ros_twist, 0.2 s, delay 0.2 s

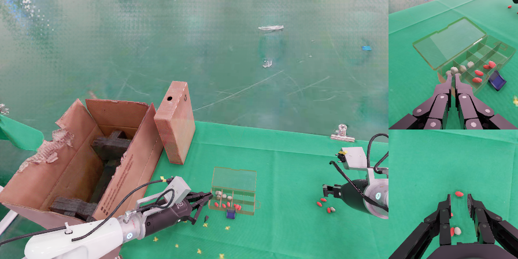R 622 -211 36, 52 9 -85, 18 -98 0, 27. L 533 141 40, 64 -57 -52, -66 -75 0, 4. Camera 227 28 725, 62 24 -75, 22 -97 -12

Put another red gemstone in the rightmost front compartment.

right_twist: {linear: {x: 0.037, y: -0.004, z: -0.071}, angular: {x: -0.02, y: -0.01, z: 0.01}}
right_gripper: {position: 0.027}
left_twist: {linear: {x: 0.000, y: 0.000, z: 0.000}, angular: {x: 0.00, y: 0.00, z: 0.00}}
left_gripper: {position: 0.003}
